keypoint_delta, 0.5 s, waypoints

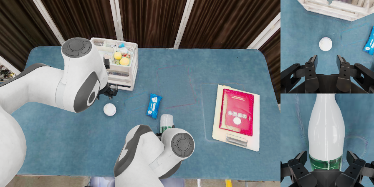R 125 830 114, 1 98 21, -100 0 5, 83. L -151 659 251, -1 100 0, 100 1 6, 42. Camera 864, 0 93 37, 100 0 0

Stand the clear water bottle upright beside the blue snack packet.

R501506503443500504556500497 L500500500505500501496500500
